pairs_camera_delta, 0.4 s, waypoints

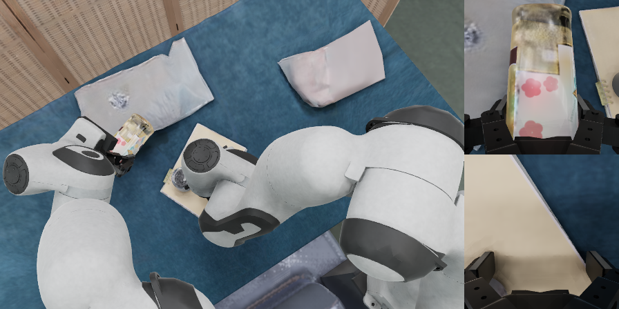R -59 99 1132, -1 30 96, 50 83 -25, 85. L -270 -8 1052, 29 -12 95, 81 56 -18, 54. Camera 1124, 0 -30 -95

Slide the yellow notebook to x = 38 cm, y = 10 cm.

R: position x=-33 y=+46 z=-10 rotation rx=-0.1 ry=+0.7 rz=-0.8 | L: position x=+0 y=+1 z=-1 rotation rx=+0.0 ry=+0.2 rz=-0.4 grip=-24
